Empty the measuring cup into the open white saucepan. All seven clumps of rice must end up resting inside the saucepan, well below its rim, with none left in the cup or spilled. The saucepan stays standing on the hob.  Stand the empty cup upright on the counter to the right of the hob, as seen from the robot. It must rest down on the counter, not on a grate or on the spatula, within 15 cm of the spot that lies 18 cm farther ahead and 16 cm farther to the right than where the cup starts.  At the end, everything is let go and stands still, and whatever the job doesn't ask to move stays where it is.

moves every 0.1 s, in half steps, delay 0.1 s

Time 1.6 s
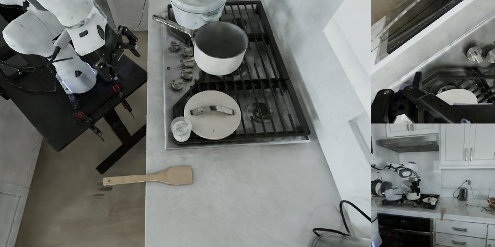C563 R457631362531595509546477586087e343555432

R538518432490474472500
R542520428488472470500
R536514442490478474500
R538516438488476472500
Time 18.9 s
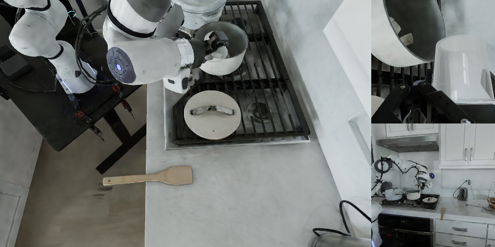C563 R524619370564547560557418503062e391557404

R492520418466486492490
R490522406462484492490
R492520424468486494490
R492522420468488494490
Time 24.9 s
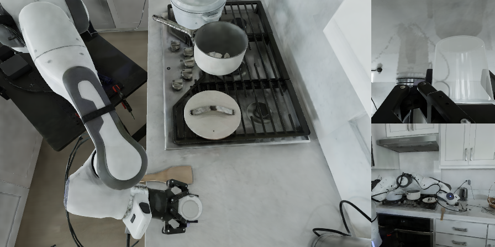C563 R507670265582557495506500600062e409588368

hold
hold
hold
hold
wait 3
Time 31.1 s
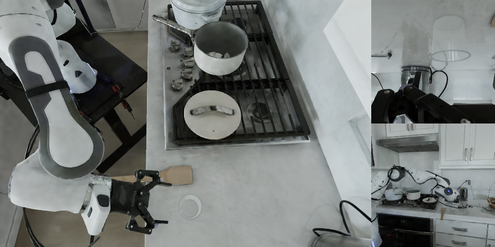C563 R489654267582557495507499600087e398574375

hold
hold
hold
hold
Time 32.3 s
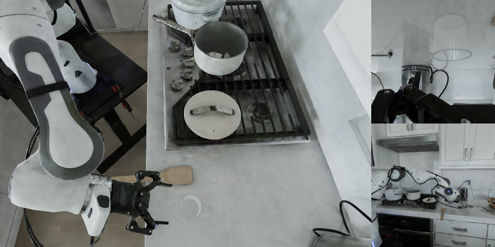C563 R489654267582557494507499600087e399574375

hold
hold
hold
hold
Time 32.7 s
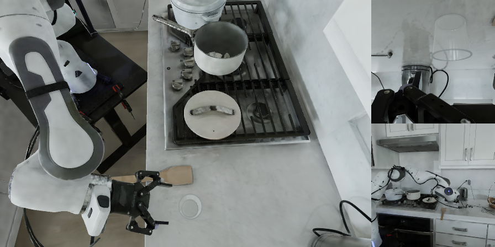C563 R489654267582557494507499600087e399574375

done
